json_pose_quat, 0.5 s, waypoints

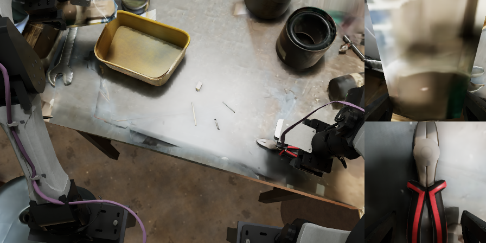R 216 -245 21, 5 25 -97, 99 -17 1, 61. L 437 330 127, 2 -15 -99, -99 -17 1, 65. Camera 33 2 785, 27 4 -96, 13 -99 0
{"right": {"position": [0.216, -0.245, 0.021], "rotation": [0.082, -0.758, -0.639, -0.102], "gripper": 0.061}, "left": {"position": [0.437, 0.330, 0.127], "rotation": [0.052, 0.764, -0.641, 0.055], "gripper": 0.065}}

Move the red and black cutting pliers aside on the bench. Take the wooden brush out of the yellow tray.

{"right": {"position": [0.222, -0.228, 0.083], "rotation": [0.079, -0.764, -0.632, -0.106], "gripper": 0.062}, "left": {"position": [0.437, 0.331, 0.128], "rotation": [0.051, 0.763, -0.642, 0.055], "gripper": 0.024}}
